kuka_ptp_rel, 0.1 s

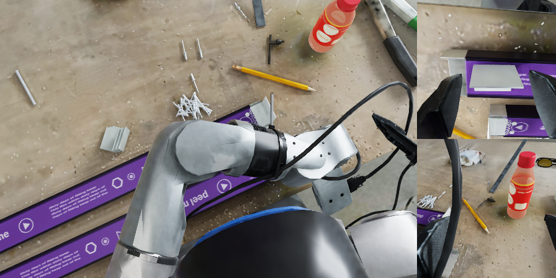R joints 18 -16 -71 -38 21 46 83, 161 -282 172, 88 38 -28, 38 -92 -5, 82. L joints -105 -15 -96 9 -15 32 -67, 126 -142 47, 0 1 -100, -16 99 1, 58. Camera 102 28 708, 16 -5 -99, -31 -95 0

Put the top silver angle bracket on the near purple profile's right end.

L: PTP_REL {A1 0.12, A2 -0.12, A3 -0.06, A4 0.07, A5 0.06, A6 -0.01, A7 0.07}
L: GRIP(60.0)
